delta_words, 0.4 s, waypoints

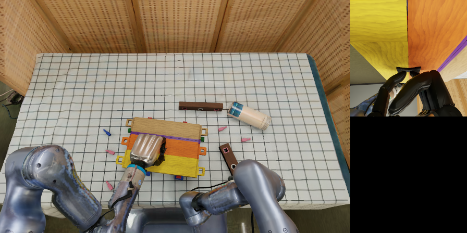R 237 816 86, -21 86 46, 93 2 38, 59, tips -26 92 120, -40 139 137, -40 85 90, -52 87 72, -66 87 59. L -47 697 144, 63 77 -7, 14 -2 99, 7, tips 13 98 103, 38 109 132, 33 85 81, 45 87 64, 61 89 53. Camera 850, -1 93 38, 100 1 0

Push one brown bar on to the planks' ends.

R down 12 tipaway 0 close 1t500500500i500500500 L left 2 down 3 near 1 tipaway 0 close 3t500500500i500500500r500500500
